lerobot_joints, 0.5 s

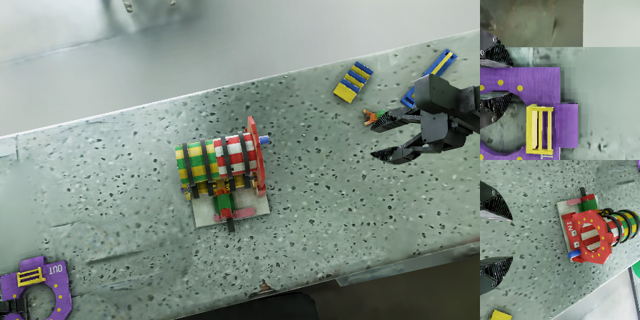R joints -56 -92 53 -114 -43 28 63, 402 -328 213, 15 55 -82, 97 -26 1, 45. L joints -97 102 -115 -113 116 62 34, 228 469 17, 4 0 -100, 7 -100 0, 31. Camera 148 -13 1018, 31 -5 -95, -17 -99 0
{"right_j1.pos": -55.5, "right_j2.pos": -91.8, "right_j3.pos": 53.5, "right_j4.pos": -114.2, "right_j5.pos": -43.2, "right_j6.pos": 27.6, "right_j7.pos": 63.0, "right_grip.pos": 43, "left_j1.pos": -97.3, "left_j2.pos": 102.4, "left_j3.pos": -115.4, "left_j4.pos": -112.6, "left_j5.pos": 116.5, "left_j6.pos": 61.6, "left_j7.pos": 33.8, "left_grip.pos": 29}

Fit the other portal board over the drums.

{"right_j1.pos": -55.5, "right_j2.pos": -91.8, "right_j3.pos": 53.5, "right_j4.pos": -114.2, "right_j5.pos": -43.2, "right_j6.pos": 27.6, "right_j7.pos": 63.0, "right_grip.pos": 44, "left_j1.pos": -98.5, "left_j2.pos": 104.2, "left_j3.pos": -111.8, "left_j4.pos": -113.3, "left_j5.pos": 120.8, "left_j6.pos": 66.2, "left_j7.pos": 37.6, "left_grip.pos": 0}
